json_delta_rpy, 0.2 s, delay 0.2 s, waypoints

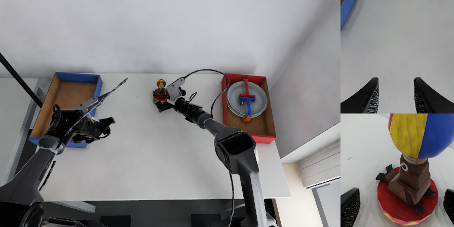R 538 6 28, 64 56 -52, 66 -75 -1, 93. L 309 222 122, 23 -13 -96, 45 -87 22, 40. Camera -3 1 850, 48 -3 -87, 1 -100 3

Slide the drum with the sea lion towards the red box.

{"right": {"position": {"x": 15.7, "y": 7.7, "z": 6.9}, "rotation": {"roll": 1.3, "pitch": -1.1, "yaw": -0.4}, "grip": 1.00}, "left": {"position": {"x": -0.9, "y": 0.0, "z": -0.8}, "rotation": {"roll": 0.0, "pitch": -0.2, "yaw": -0.2}, "grip": 0.43}}
